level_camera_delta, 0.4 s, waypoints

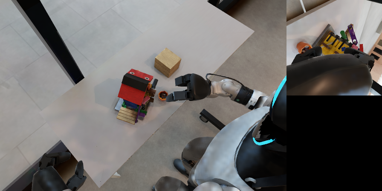R 99 597 257, -79 60 -12, -50 -75 -43, 46, tips -22 58 131, -24 111 125, -51 43 53. L -178 498 43, 26 69 67, -88 -11 46, 25, tips 20 64 126, 15 90 124, 47 33 51. Camera 719, 0 91 41, 100 0 0

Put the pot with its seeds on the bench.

R496535537562492446512t500497500i499502500 L500500500500500500505t500501500i500499500
